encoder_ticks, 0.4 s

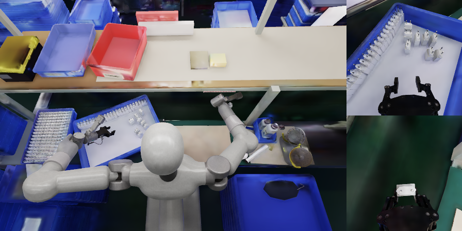R joints 61 40 -73 -59 129 -9 -72, 577 -441 59, 30 -50 -81, -92 -37 -12, 36. L joints -24 111 64 -106 -75 -3 -29, 345 416 154, 57 -41 -71, -58 -81 0, 42. Camera -155 -43 1313, 46 2 -89, 0 -100 -2
2746,2499,1214,1372,3515,1951,1231,36,1773,3312,2778,836,1197,2009,1715,42

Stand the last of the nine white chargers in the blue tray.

2735,2611,1225,1110,3508,1920,1209,0,1773,3312,2778,836,1197,2009,1715,42
